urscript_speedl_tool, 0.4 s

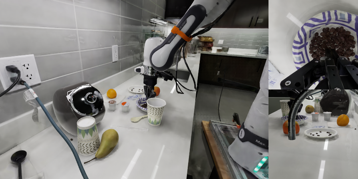R 93 363 663, 0 100 -1, 26 -1 -97, 6. Camera 401, 1 40 92, 100 -3 0

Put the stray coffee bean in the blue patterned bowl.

speedl(in_tool([-0.001, -0.001, -0.001, 0.00, 0.00, 0.00]), a=5)
rq_move(255)
